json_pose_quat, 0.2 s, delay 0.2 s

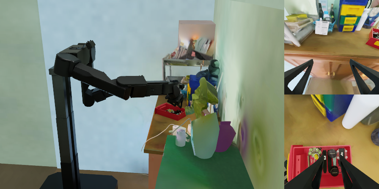R 657 -51 63, 30 39 -87, 80 -60 1, 41. L 450 235 41, 94 2 -35, 3 -100 2, 99. Camera 605 -1768 761, -10 93 -34, 99 10 0
{"right": {"position": [0.657, -0.051, 0.063], "rotation": [0.110, -0.864, -0.433, -0.232], "gripper": 0.041}, "left": {"position": [0.450, 0.235, 0.041], "rotation": [0.002, 0.821, 0.017, 0.570], "gripper": 0.099}}

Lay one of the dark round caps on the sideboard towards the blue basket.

{"right": {"position": [0.661, -0.047, 0.064], "rotation": [0.108, -0.861, -0.439, -0.235], "gripper": 0.042}}
